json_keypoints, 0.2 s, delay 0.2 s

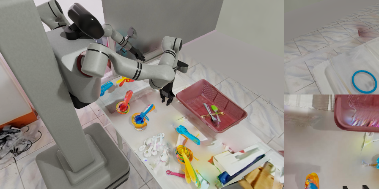R 313 -297 135, -15 -14 -98, 8 -99 13, 28. L 472 120 100, 59 -33 -74, -50 -87 -1, 21. Camera -220 -798 966, 41 55 -73, 80 -60 0
{"right": {"points": [331.2, -280.9, 252.4, 311.1, -273.7, 131.9, 314.9, -320.8, 137.9]}, "left": {"points": [401.2, 159.3, 188.0, 462.3, 102.4, 99.3, 482.5, 137.9, 99.9]}}

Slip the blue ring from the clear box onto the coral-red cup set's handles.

{"right": {"points": [331.3, -280.7, 252.4, 311.3, -273.2, 131.8, 315.1, -321.2, 138.0]}, "left": {"points": [398.0, 140.8, 185.5, 452.1, 80.9, 94.5, 474.5, 114.4, 94.6]}}
